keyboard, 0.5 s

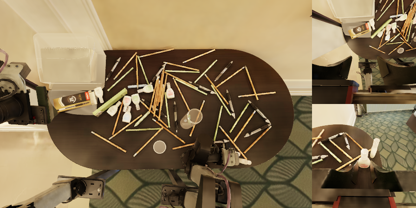R 330 787 -25, 99 16 1, 1 3 -100, 38. L -354 519 109, 5 88 47, 100 -2 -6, 87. Camera 822, 0 97 24, 100 0 0

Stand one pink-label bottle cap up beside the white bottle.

R> x38
